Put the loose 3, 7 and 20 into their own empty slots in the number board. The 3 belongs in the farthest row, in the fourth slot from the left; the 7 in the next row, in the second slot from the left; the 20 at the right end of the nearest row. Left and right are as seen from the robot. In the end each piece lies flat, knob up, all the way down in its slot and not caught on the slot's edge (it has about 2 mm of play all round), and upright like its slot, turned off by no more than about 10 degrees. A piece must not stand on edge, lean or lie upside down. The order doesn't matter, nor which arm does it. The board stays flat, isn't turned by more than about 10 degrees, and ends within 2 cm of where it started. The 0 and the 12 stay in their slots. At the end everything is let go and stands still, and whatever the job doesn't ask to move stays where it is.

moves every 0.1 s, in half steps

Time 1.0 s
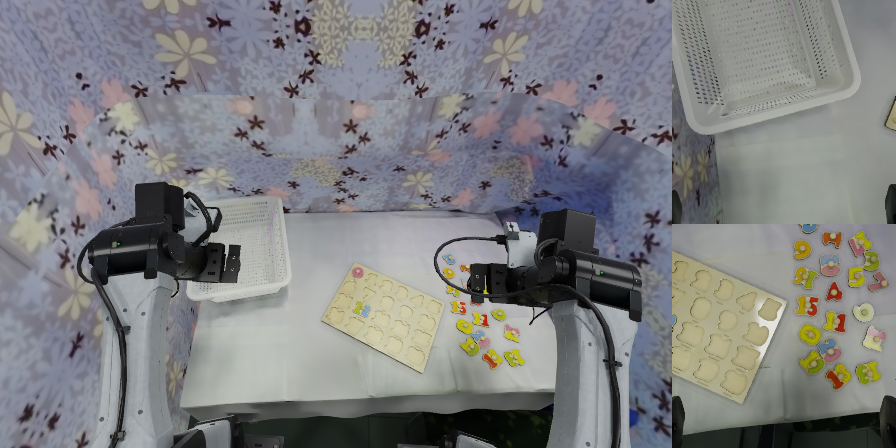C549 R582634329504588548600498494098 L443632338504587549600498496098

R512512511498502500490
R523524523496504501490
R538540539492506501486
R547548548490508501490
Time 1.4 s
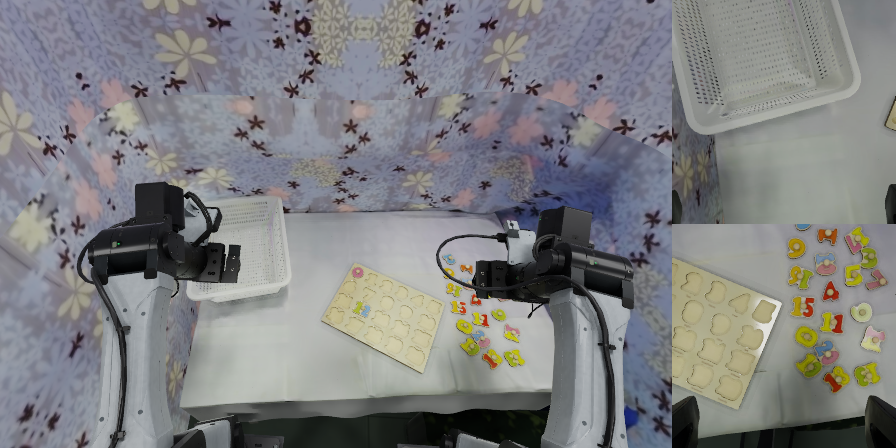C549 R586638333505589545600499491082 L443632338504587549600498496098

R542544543492506499500
R544542540494506499490
R548542542494506499490
R550546543494506499500
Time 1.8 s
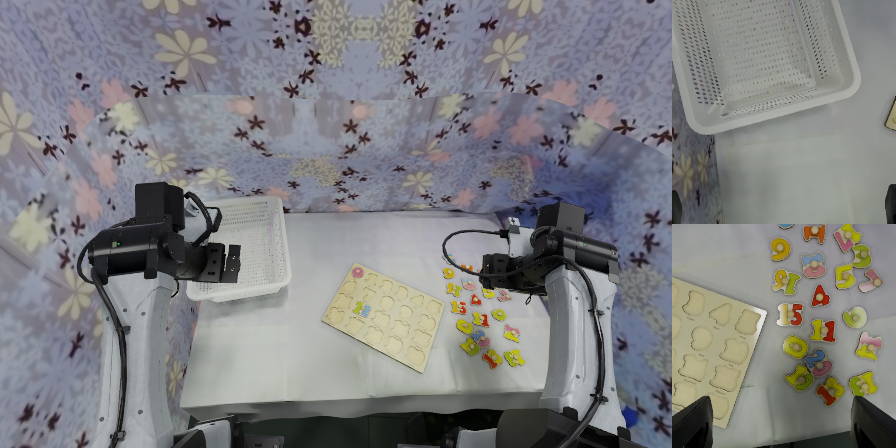C549 R593646341505591540599500487070 L443632338504587549600498496098

R551550545492506499490
R551550545494506499490
R551546545494506499500
R553544547494506497490
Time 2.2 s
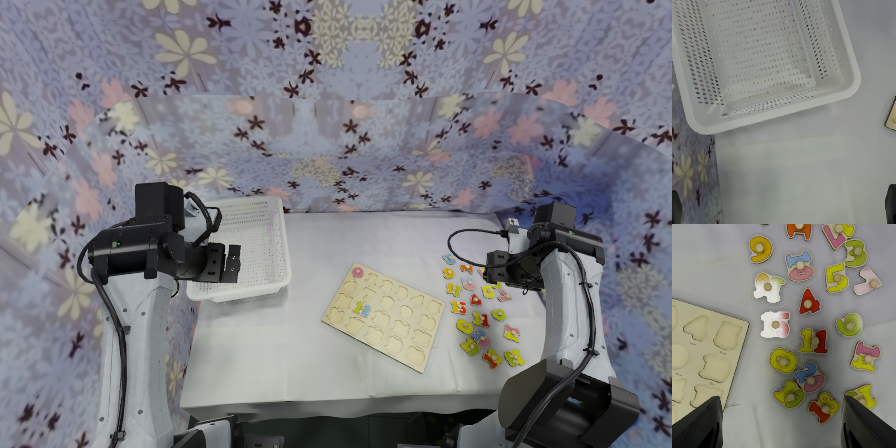C549 R600656347505594534599501483058 L443632338504587549600498496098

R554540551495506497490
R556530553499506496500
R556530553499508496491
R558532555499508496491
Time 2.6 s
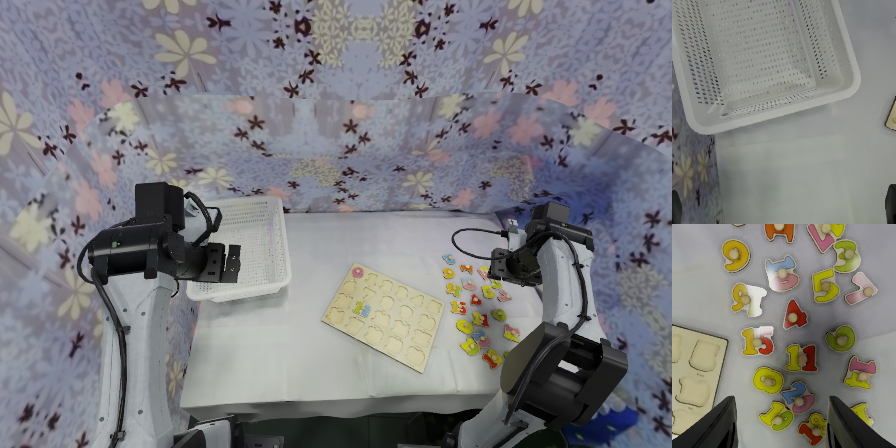C549 R607665355505596529598501479044 L443632338504587549600498496098

R556532555499508496495
R558536553497510496490
R560538554499510496490
R558536553499510496495
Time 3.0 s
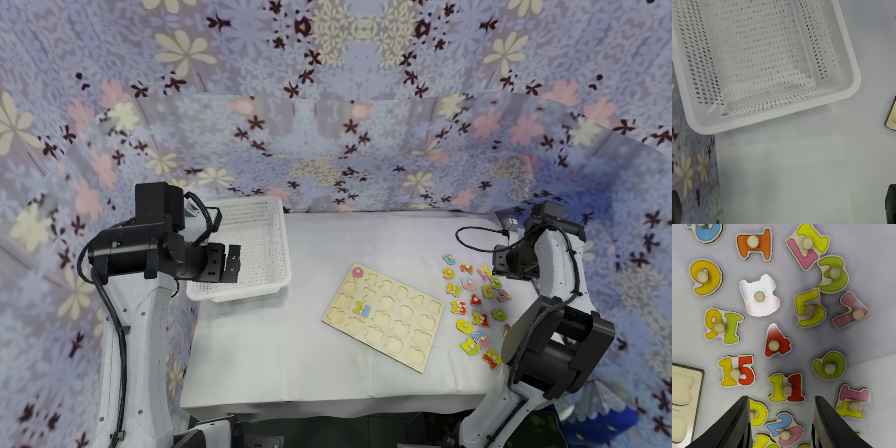C549 R615674362506597524597500476032 L443632338504587549600498496098

R558540551497512496493
R556542553498512498493
R553542547498512498500
R550550541496512499500
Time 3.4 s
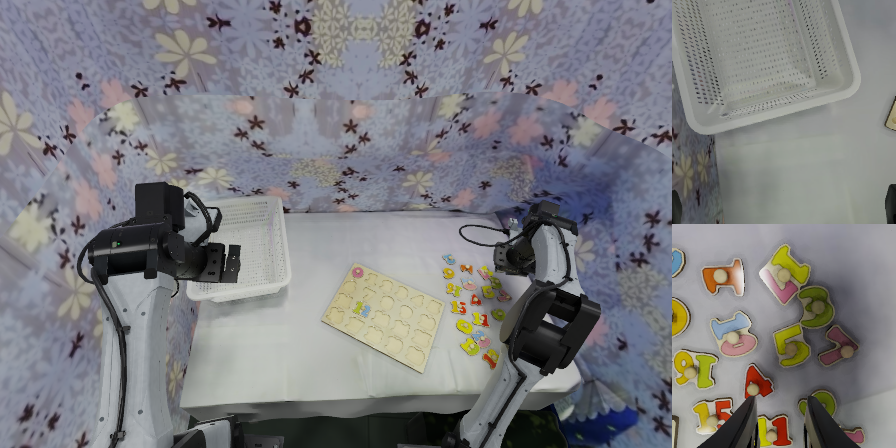C549 R622683370507597521596500472025 L443632338504587549600498496098

R550550539496512499500
R548550538496510499500
R536532525496508499500
R529528518498508498500
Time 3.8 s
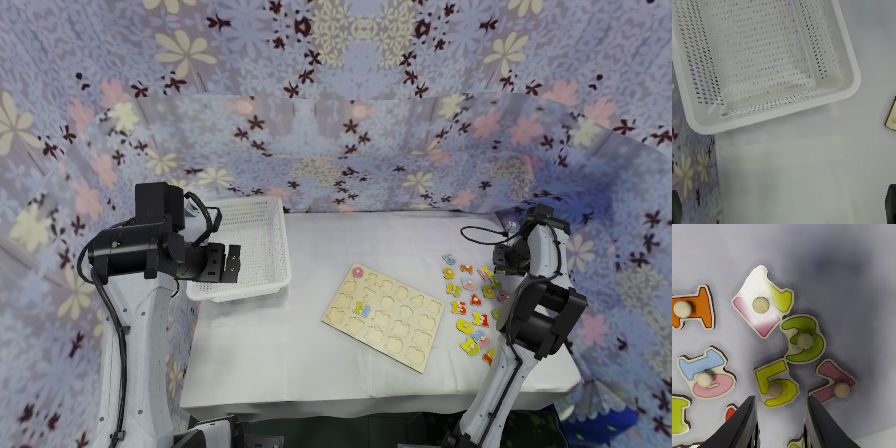C549 R627692375506598517595500468025 L443632338504587549600498496098

R527522518500508498500
R527524516498510498500
R524528513498508500500
R521524509498508500500
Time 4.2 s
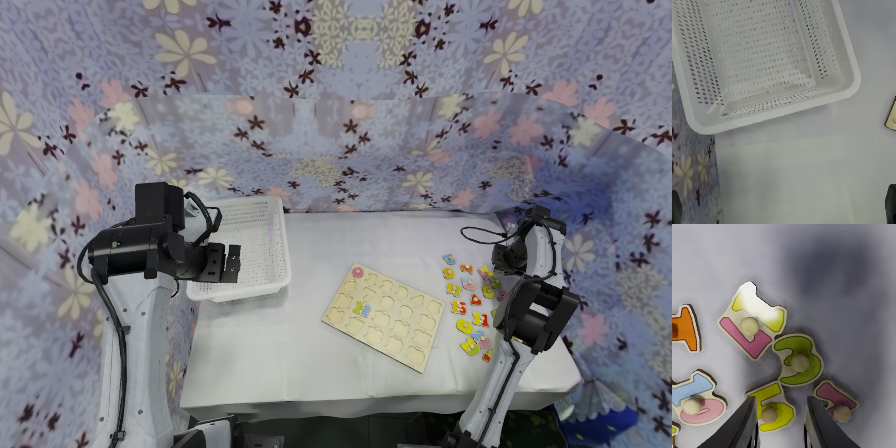C549 R629697377506599515594500466025 L443632338504587549600498496098

R517512508500506498500
R515508506500506498500
R513510506
R513514504
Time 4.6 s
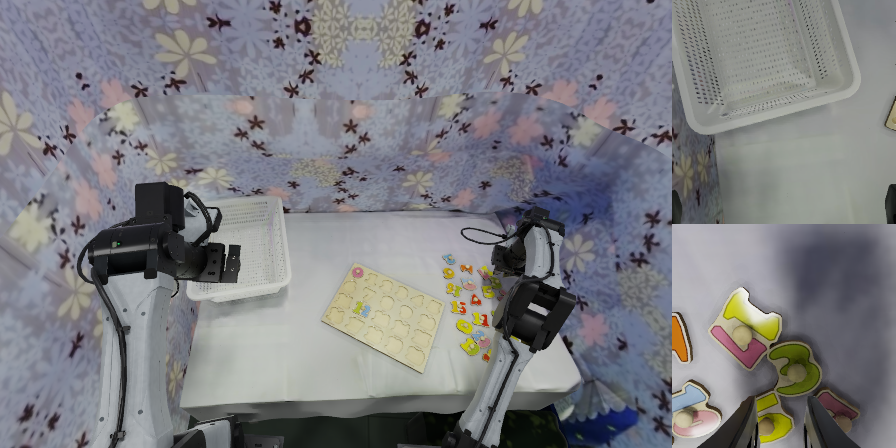C549 R630699378506599514593500464025 L443632338504587549600498496098

R510518503
R510518503
R510518499
R508512499
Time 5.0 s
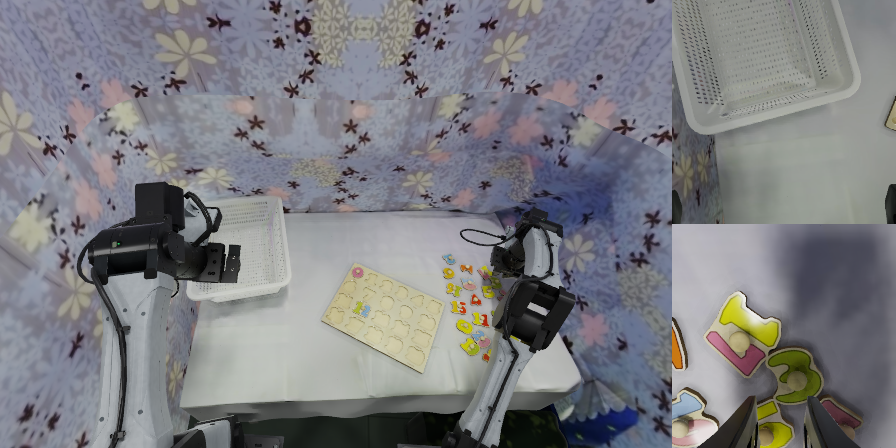C549 R630701378506599514593500464025 L443632338504587549600498496098

R510508499
R510508499
R510508499
R510508499
R508508499
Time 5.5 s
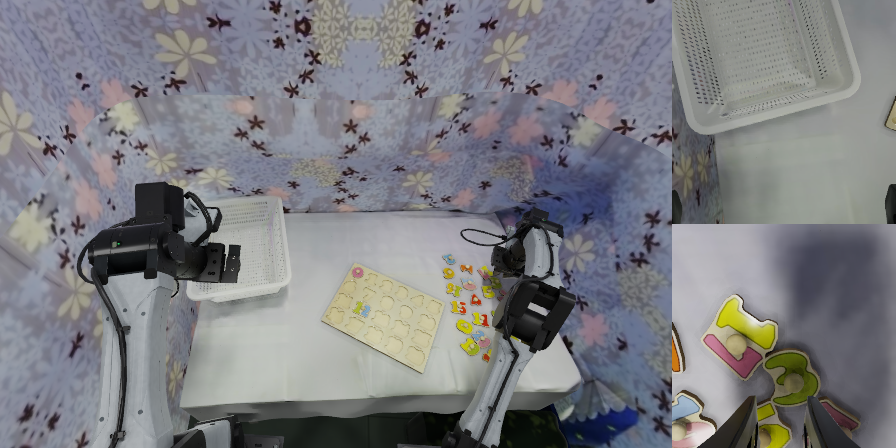C549 R631701378507599515593499464025 L443632338504587549600498496098

R504508497
R502508500
R500504500
hold
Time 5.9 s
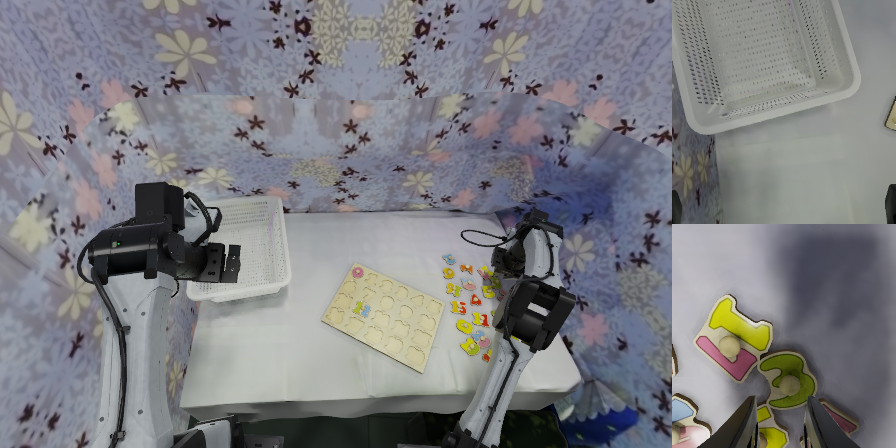C549 R631702378507599514593499463025 L443632338504587549600498496098

hold
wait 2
R506502501500502500500
R512506500
R512514500
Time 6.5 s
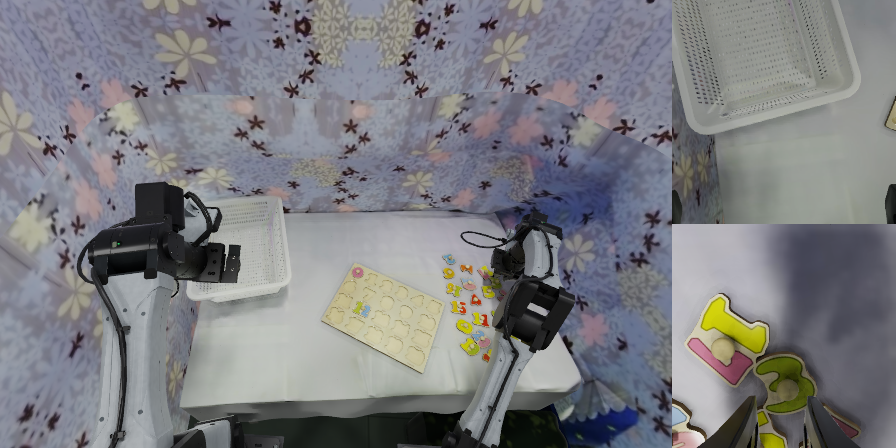C549 R632704377506599513593499462025 L443632338504587549600498496098

R508512501500502500500
R505504503
R498510500
R498510500498500500500
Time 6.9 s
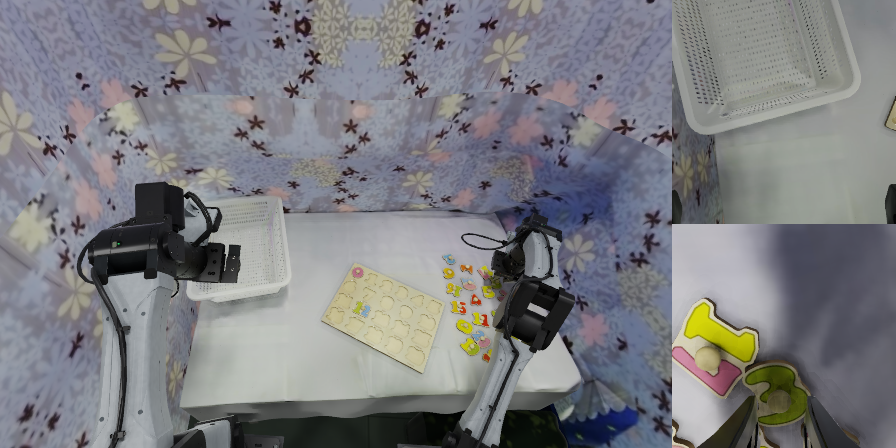C549 R633706378506599513592499462025 L443632338504587549600498496098

R498512498
R498512498496500503500
R495514497
R496514499
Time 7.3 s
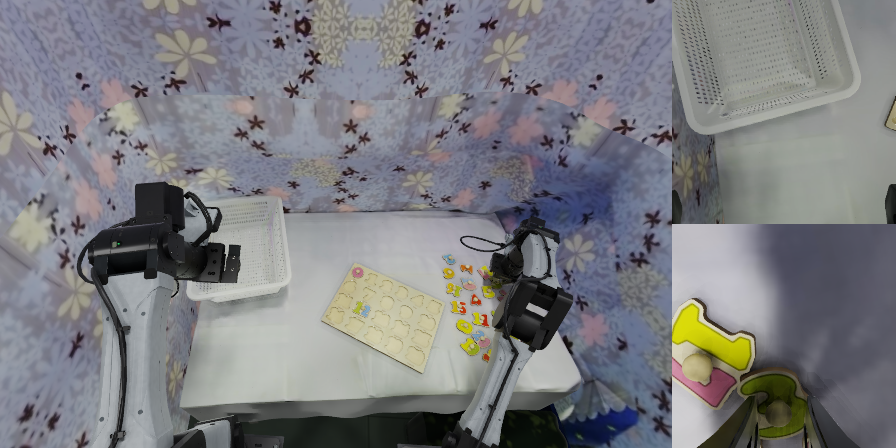C549 R633709377506599511592499462025 L443632338504587549600498496098

R496504499498500502500
hold
hold
R498496500
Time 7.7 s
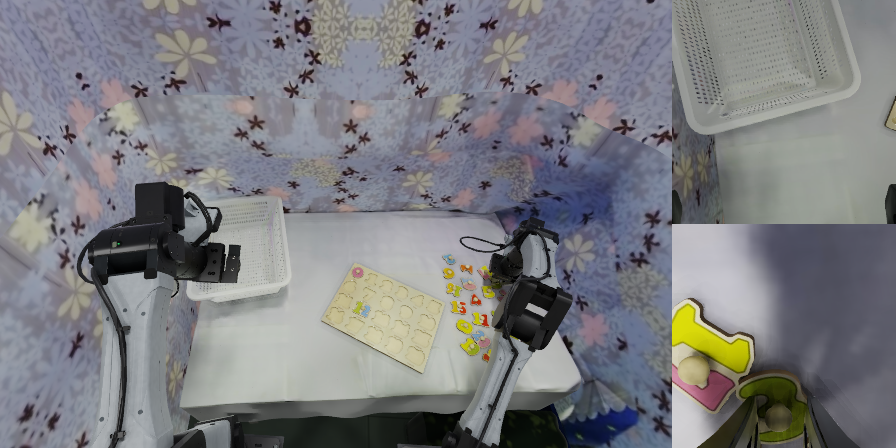C549 R633710377505599510592499462025 L443632338504587549600498496098

R498496500
R498496502
R498494502
R498496502
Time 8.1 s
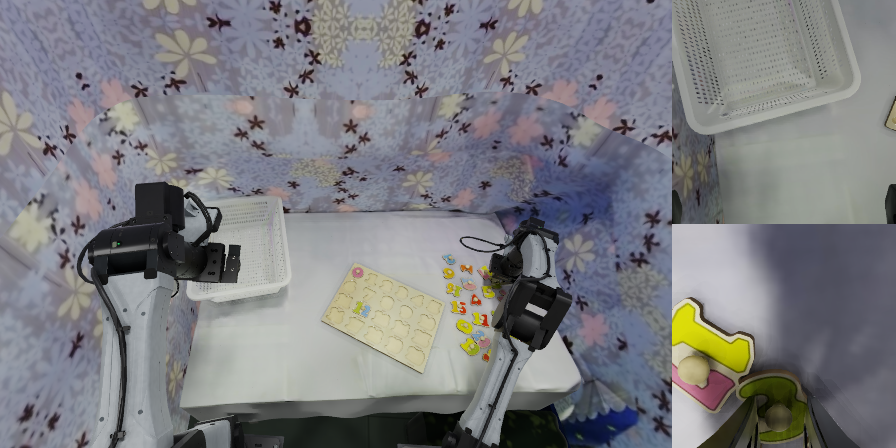C549 R633710377505599510592499462025 L443632338504587549600498496098

R501496504
R501496504
R500496502
hold
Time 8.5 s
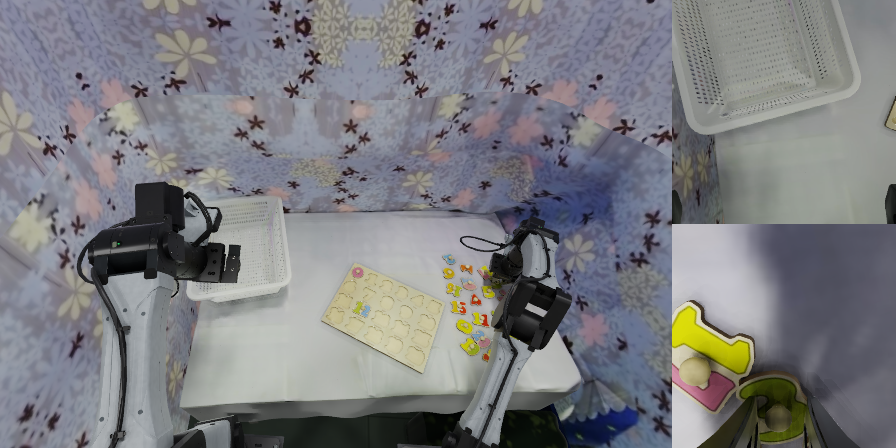C549 R633709377505599510592499462025 L443632338504587549600498496098

hold
R498498498500500500475
R500498498500500500475
R497498496500500500492
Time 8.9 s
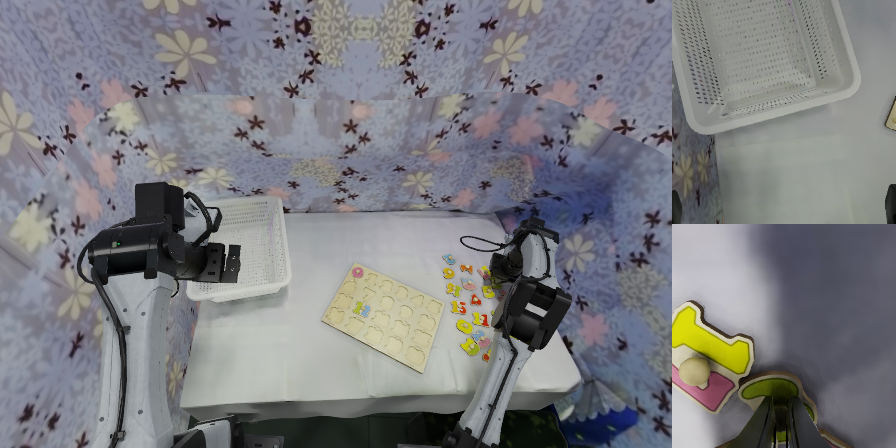C549 R633709377505599510592499461009 L443632338504587549600498496098

R498500498500500500492
R497500496498500500492
R501460504507500495492
R506418511515498492492
R477416509515502492492
R450418507513506492492
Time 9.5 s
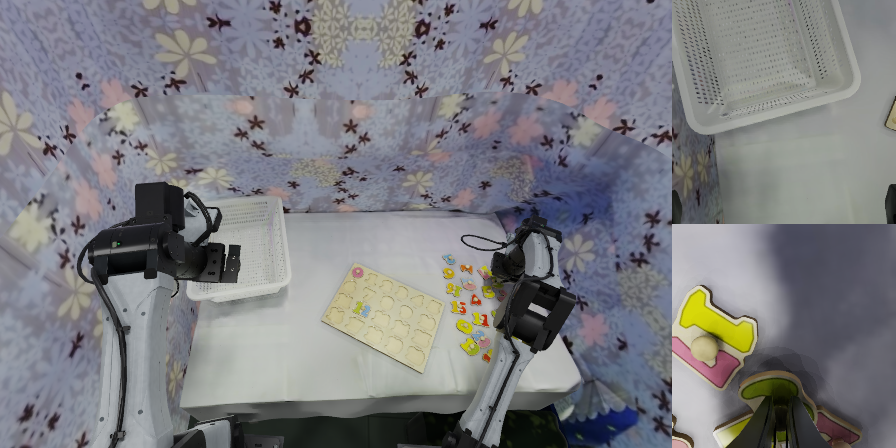C549 R632705375506599511592499460009 L443632338504587549600498496098

R430434502511510494492
R410454506508510497492
R410468506506512497492
R416472504506514497492
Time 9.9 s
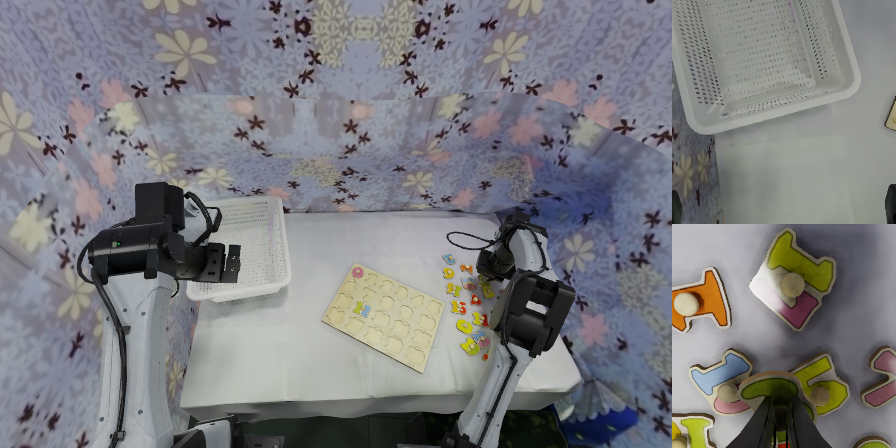C549 R618702374506599511590500456009 L443632338504587549600498496098

R419470501507516495492
R424466503507516495492
R422464503507516495492
R420468503507516495492
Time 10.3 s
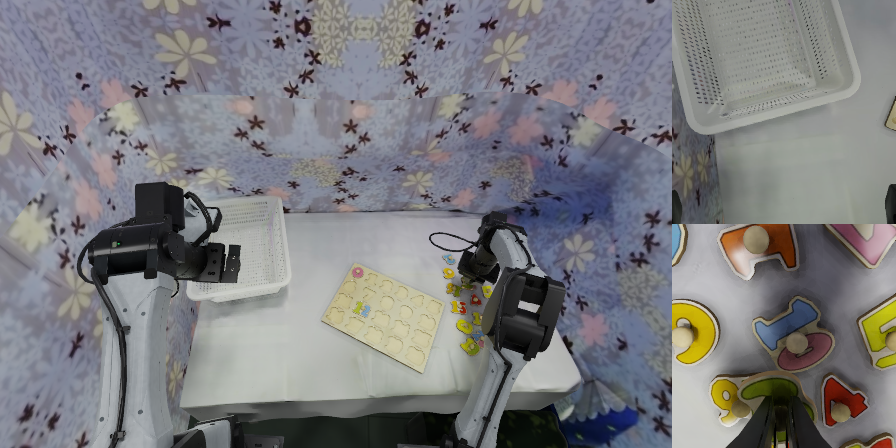C549 R604701372506599509587499450009 L443632338504587549600498496098

R424470503507516495492
R422472503510516497492
R420470503510516497492
R424470503510516497492
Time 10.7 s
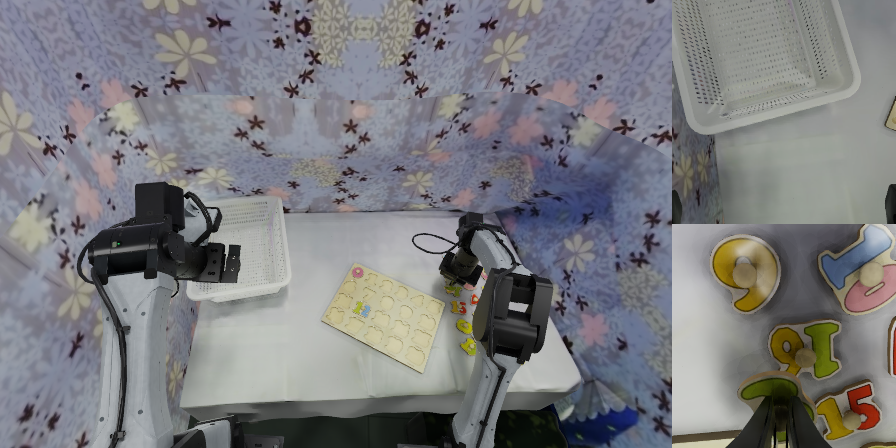C549 R591701369506599508584499445009 L443632338504587549600498496098

R420472503510516497492
R417474501510518497492
R421474501508516497492
R420476503510516497492
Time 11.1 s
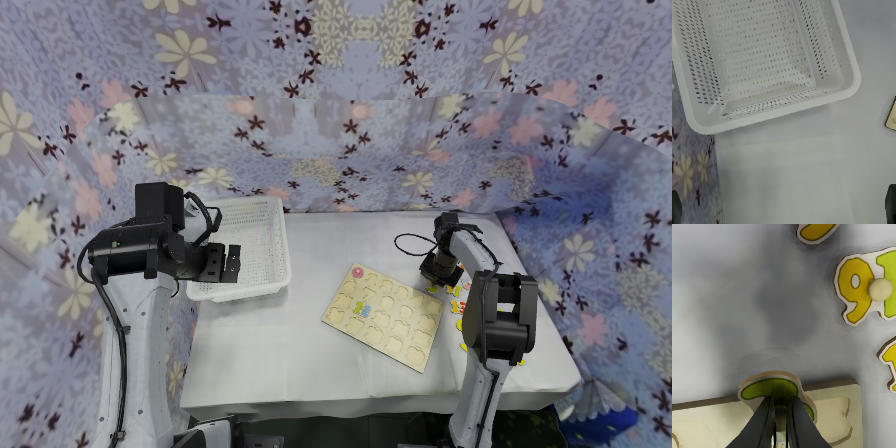C549 R577700368506600507580499440009 L443632338504587549600498496098

R421478501510518497492
R423480499508516499492
R450478505510514499492
R460484506510512499492
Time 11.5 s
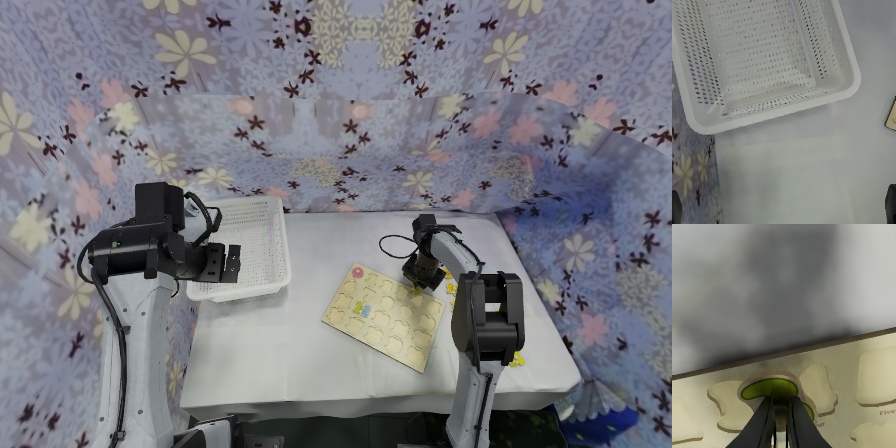C549 R566701366507600506576499435009 L443632338504587549600498496098

R464488505510512497492
R458490506510510497492
R461488507510508499492
R469488508510508499492
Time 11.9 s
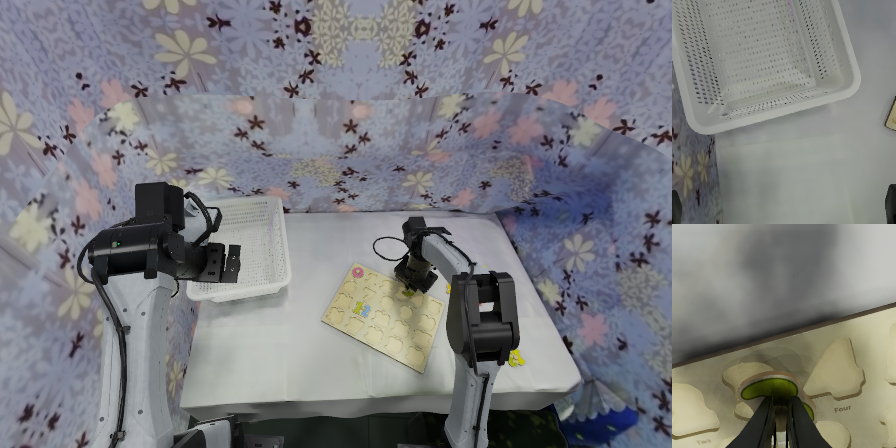C549 R561703365507600506572499431009 L443632338504587549600498496098

R479486509508506497492
R483490510508504497492
R488494512508502497492
R491500511508500497492
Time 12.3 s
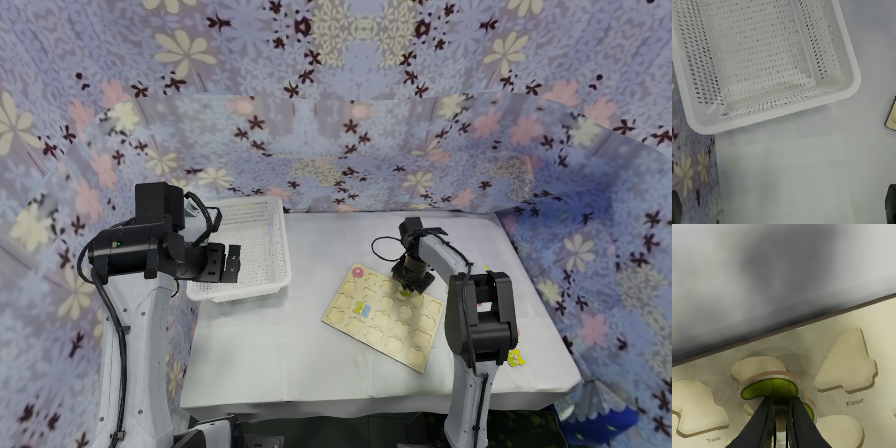C549 R559703365507600506570500429009 L443632338504587549600498496098

R493506509508500497492
R493506507506500497492
R493500507
R491496509506498497492
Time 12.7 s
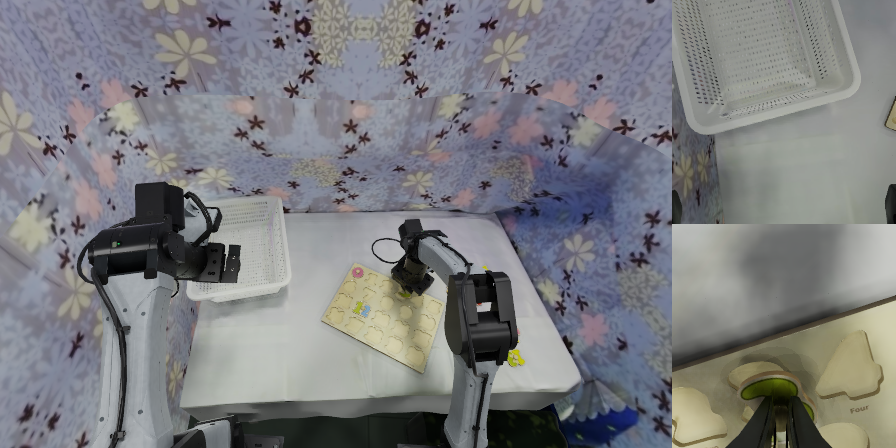C549 R559704365507600507569500428009 L443632338504587549600498496098

R491496509506498497492
R491496509504498497492
R491494509504498497492
R491494509506496497492
R493494509504498497492
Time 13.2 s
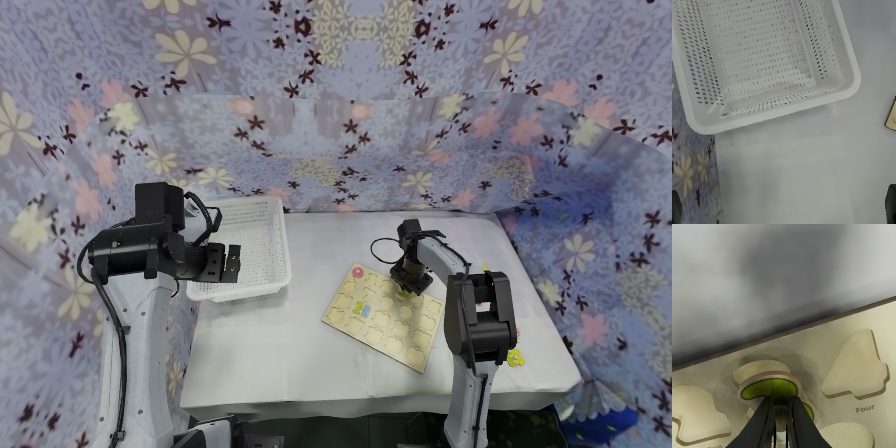C549 R558705366507599508570501428009 L443632338504587549600498496098

R497496506
R501496504
R501496504
R501496504
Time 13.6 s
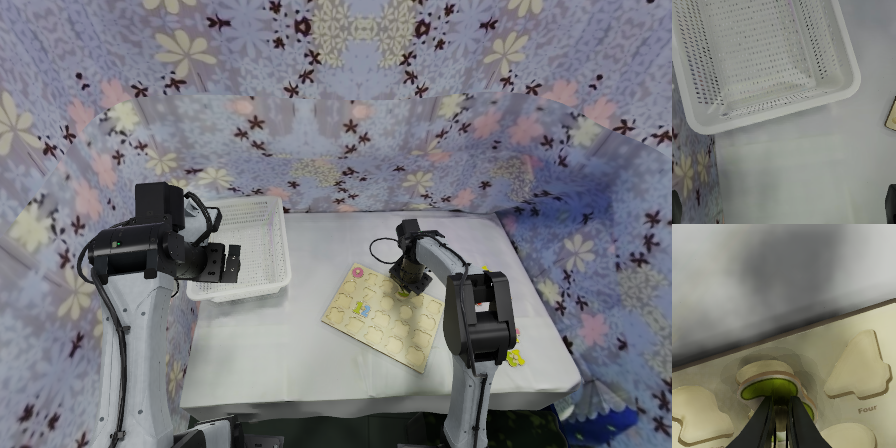C549 R558705366508599508570500429009 L443632338504587549600498496098

R501496504
R499496504
R499496504
R499496504
R501496504
hold
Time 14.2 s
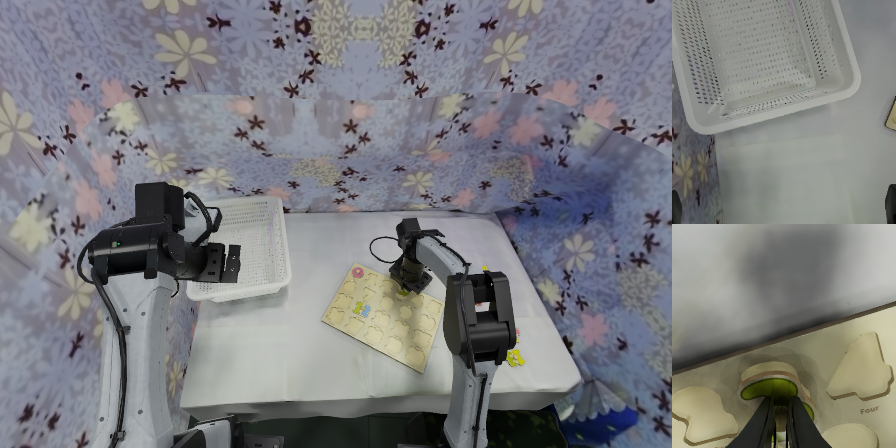C549 R558704367508599509570501429009 L443632338504587549600498496098

hold
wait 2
R496504501500502500492
R492506503500506502492
R494510501
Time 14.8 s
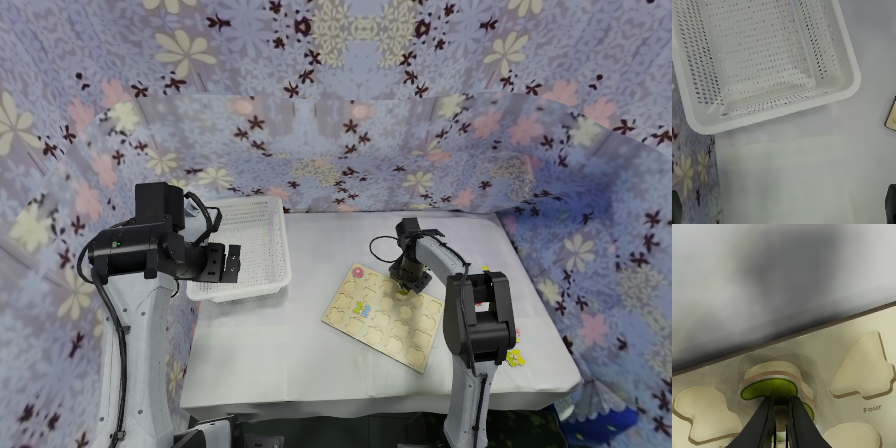C549 R558704367508599510569502428009 L443632338504587549600498496098

R496516499498504500492
R497522496496502499492
R497528494494502499492
R499532494492500499492
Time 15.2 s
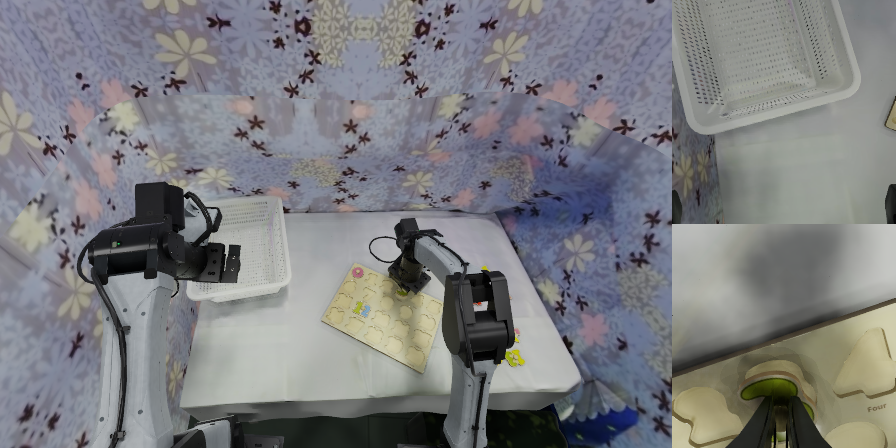C549 R557705367508599509568501427009 L443632338504587549600498496098

R499532494492500499492
R499526496
R500518498
R500514498
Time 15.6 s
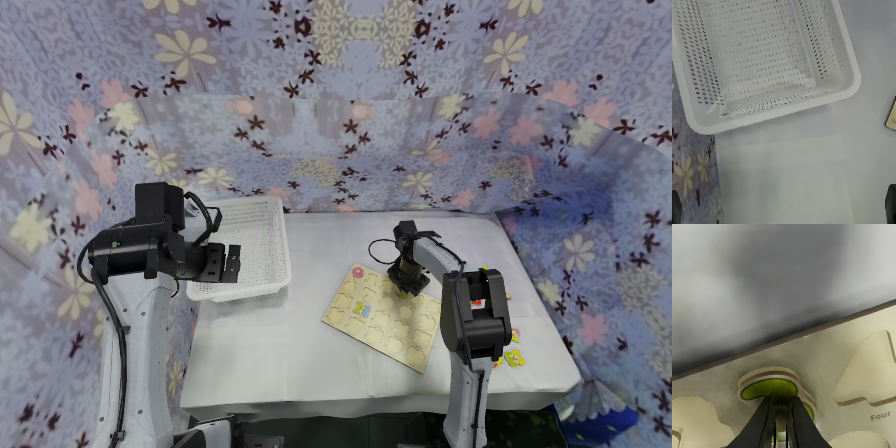C549 R557707366508599507568499427009 L443632338504587549600498496098

R500512500
R500512498
R500512498
R500512498
R500508498
R500504500
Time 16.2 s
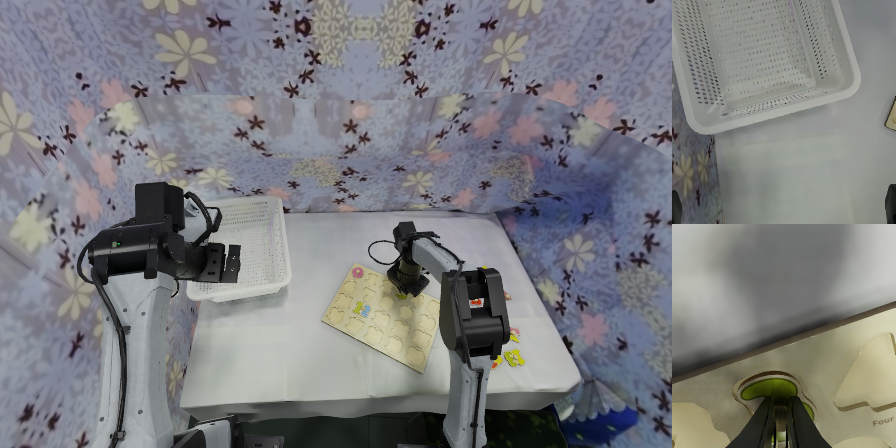C549 R557708366508600505568498427009 L443632338504587549600498496098

hold
hold
R500502500500500500517
R500502500500500500517
R500502500500500500512
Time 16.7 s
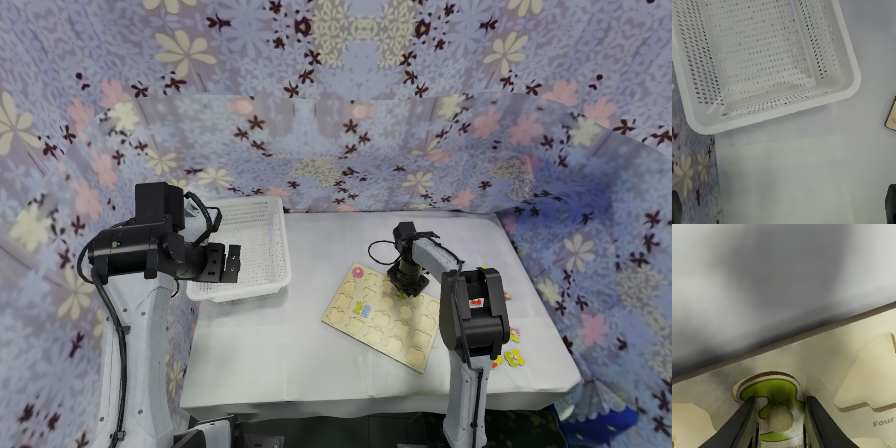C549 R557708366508600505568498427025 L443632338504587549600498496098

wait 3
R499460508510500503500
R497420519523500503500
R520418501521500503500
R546420481517500504500
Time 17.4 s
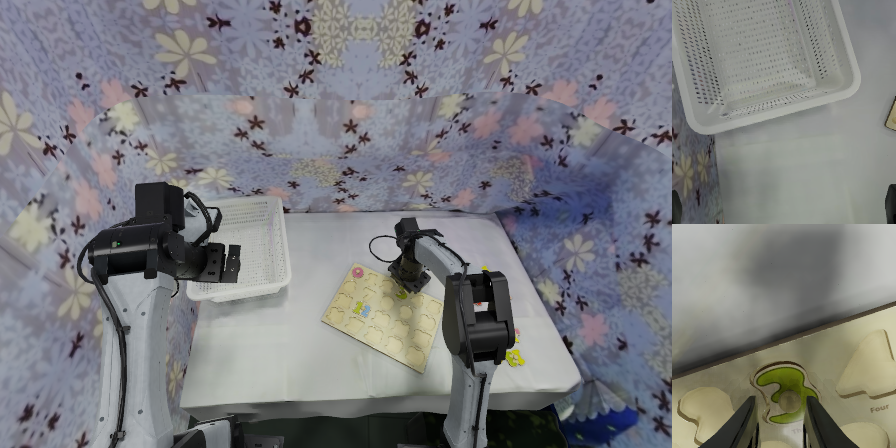C549 R558702367508599512568503427025 L443632338504587549600498496098

R567448456506500503500
R583476446
R581484442499498504500
R553482458501496504500
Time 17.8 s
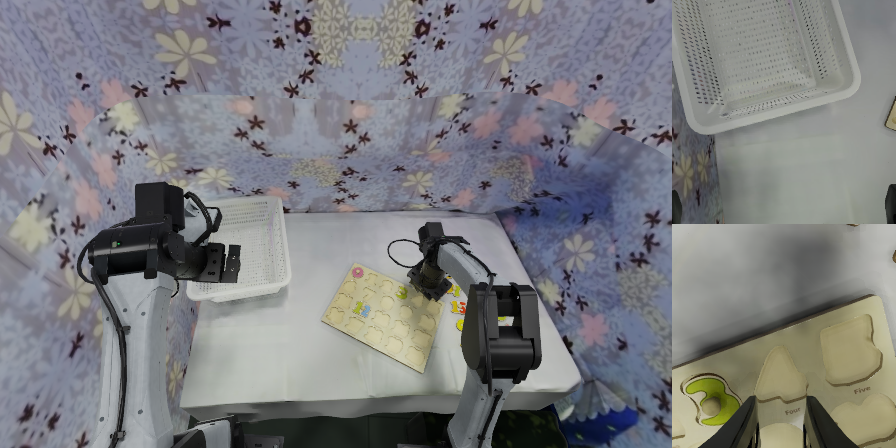C549 R570700360508599510566502425025 L443632338504587549600498496098

R549478461501494506500
R556480456501494506500
R569482444501496506500
R553482458503496504500
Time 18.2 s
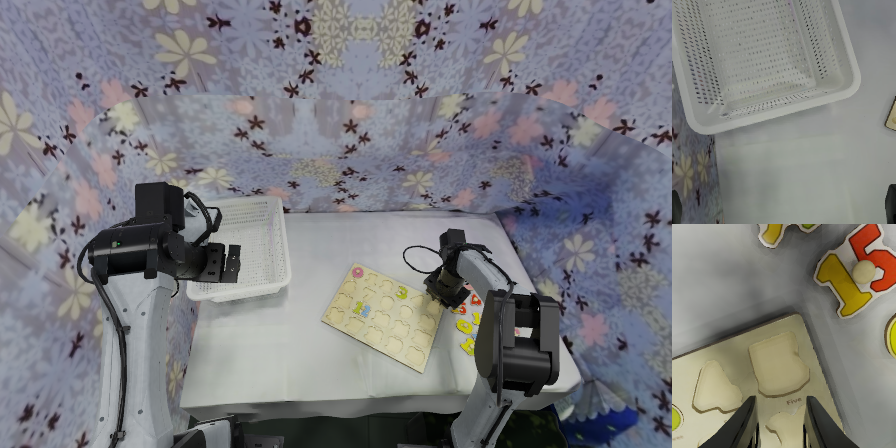C549 R580699353508599509566501425025 L443632338504587549600498496098

R549482459503494506500
R554484454501494506500
R567484444501496506500
R550482457503496504500
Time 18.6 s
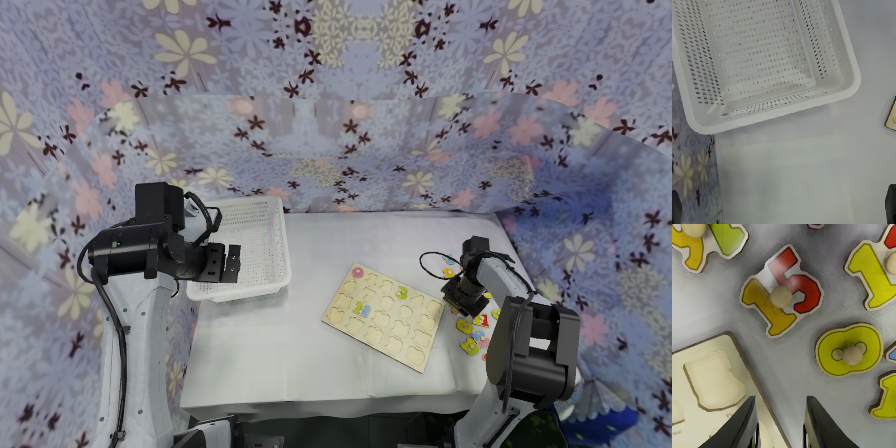C549 R590699347507600507566501425025 L443632338504587549600498496098

R546486455501494504500
R552488450501494504500
R559492445501494506500
R548490453501494504500
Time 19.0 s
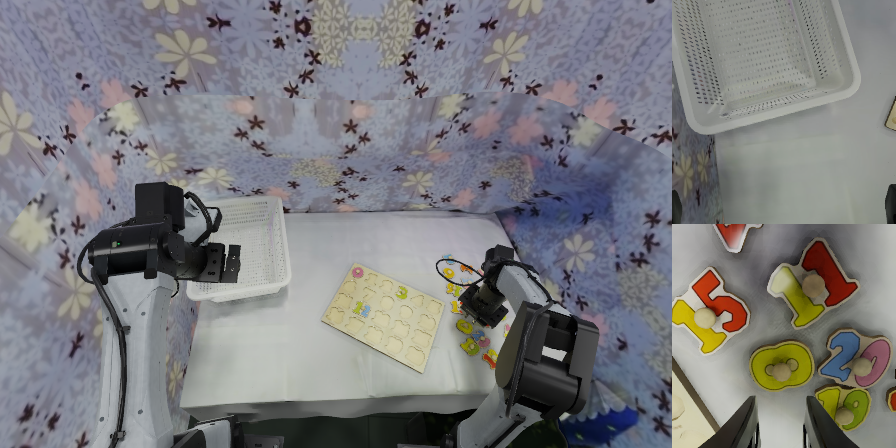C549 R599699341506600506566500425025 L443632338504587549600498496098

R535494461501492504500
R528496466501494504500
R526498466501496506500
R522498471503496506500
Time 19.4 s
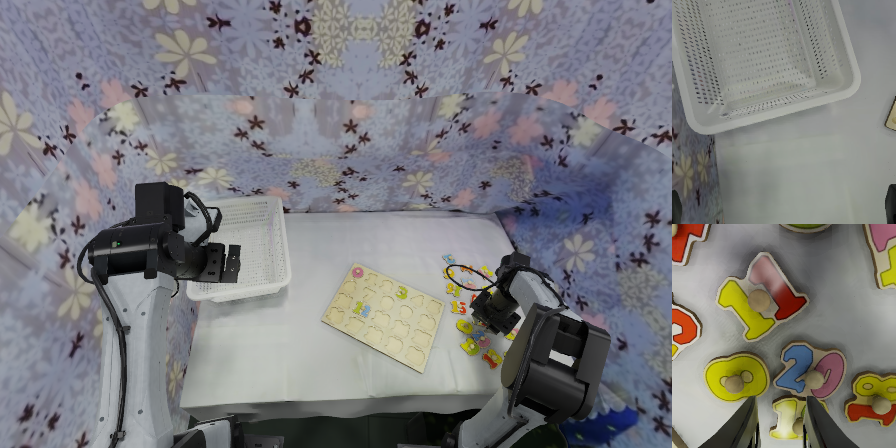C549 R605700337506600504567499426025 L443632338504587549600498496098

R517500475503496506500
R509498481503496506500
R504502485503498504500
R500508486
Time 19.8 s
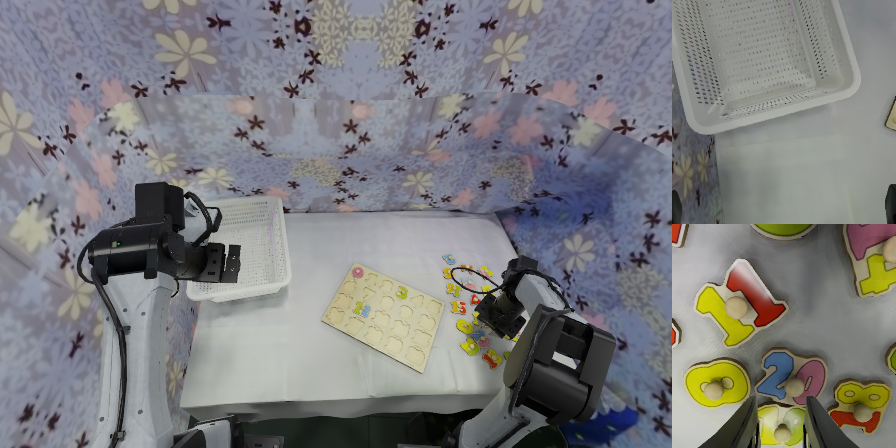C549 R607701335506600504568499426025 L443632338504587549600498496098

R500512486
R500514484
R500514484501500506500
R498512482499500506500
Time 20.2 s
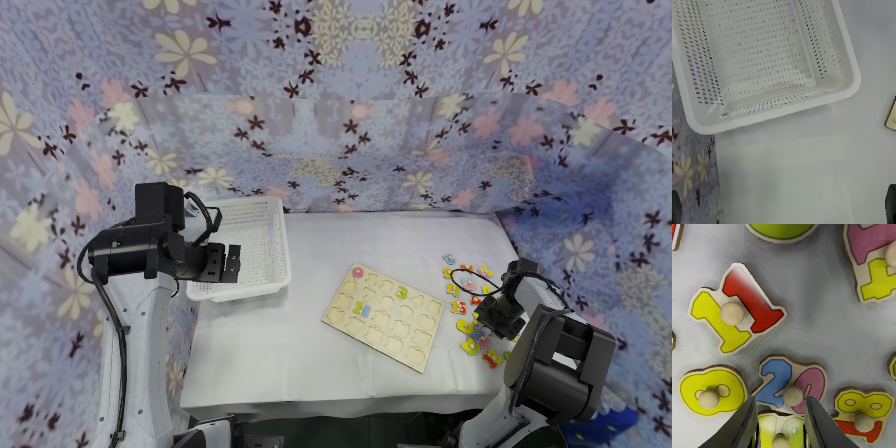C549 R608702335506600505568500426025 L443632338504587549600498496098

R496508484499500506500
R496508486499500506500
R496508486499500506500
R496508486499500506500
R496506488
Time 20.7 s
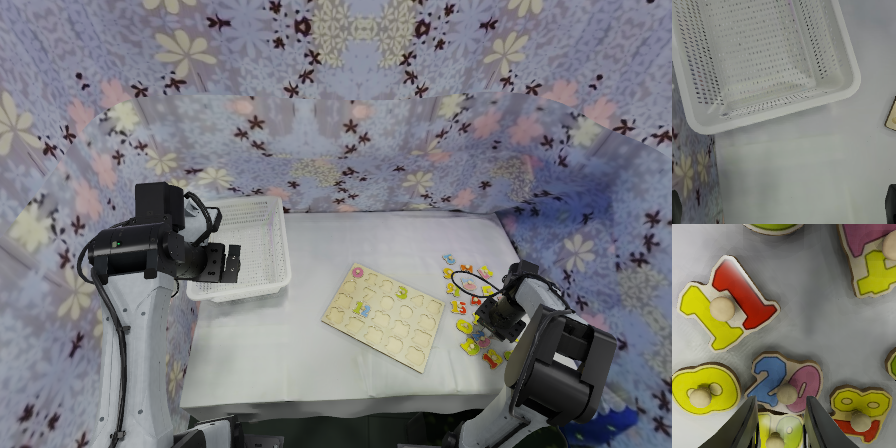C549 R608703334505600504568500426025 L443632338504587549600498496098

R497502494
hold
hold
hold
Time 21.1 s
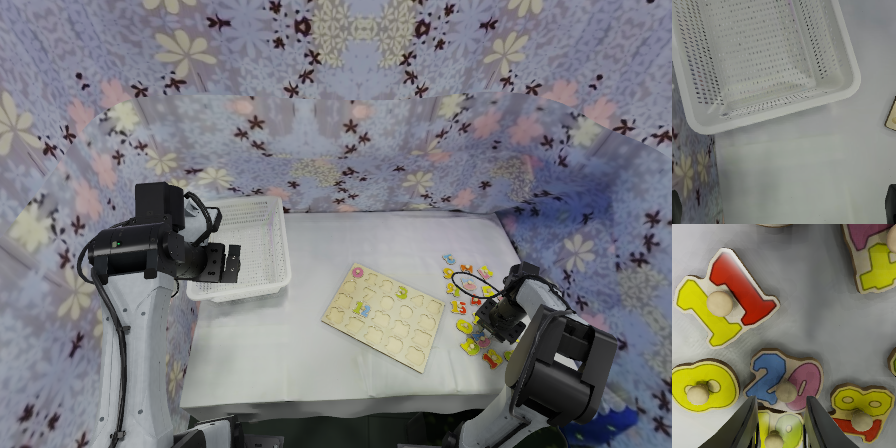C549 R607703333503600505568501427025 L443632338504587549600498496098

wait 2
R500506498498500500500
R500514498496500503500
R500514498
R498518498494500503500
R498520498494500503500
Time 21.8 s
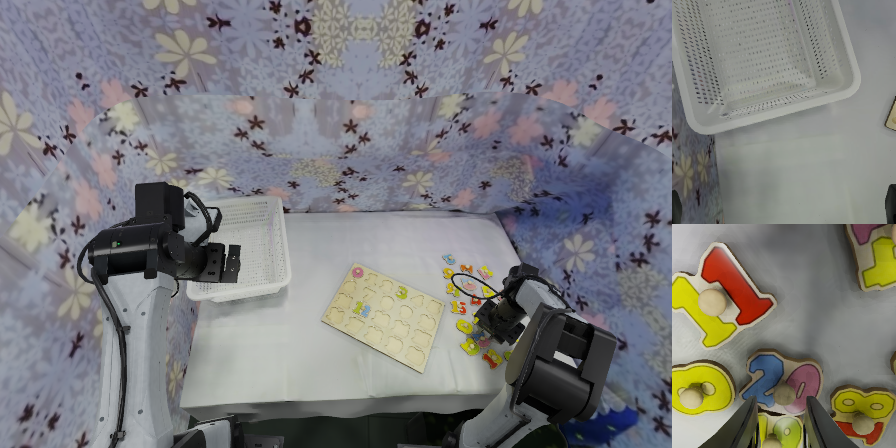C549 R607705333502600503568501427025 L443632338504587549600498496098

R497522496494500503500
R498516498
R498516498496500503500
R497518496494500503500
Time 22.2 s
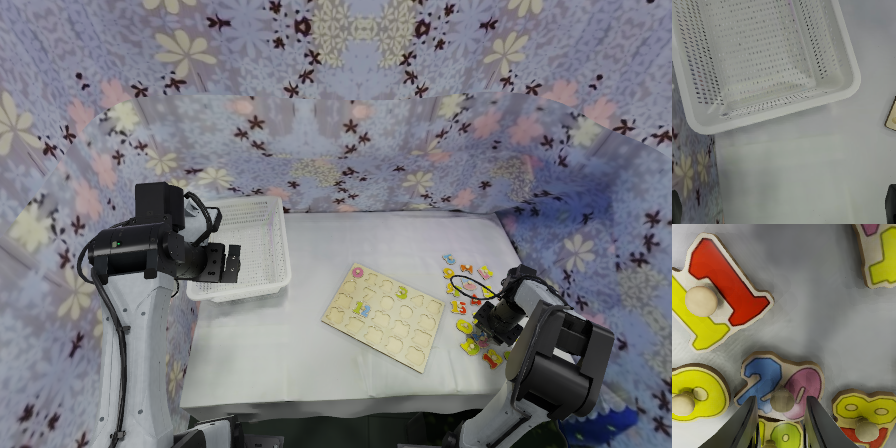C549 R607707332501600501568500427025 L443632338504587549600498496098

R498518498
R500512500
R500506502
R500504502
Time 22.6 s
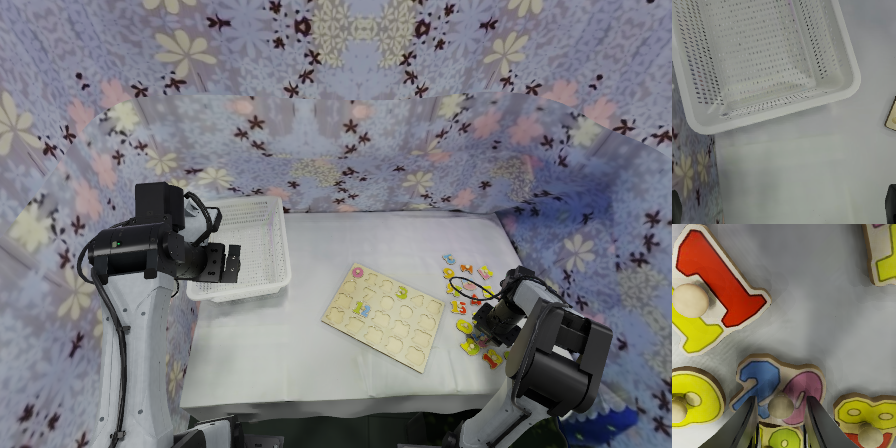C549 R607708332500600499568499427025 L443632338504587549600498496098

R500504502
R500504502
R500504502
hold
hold
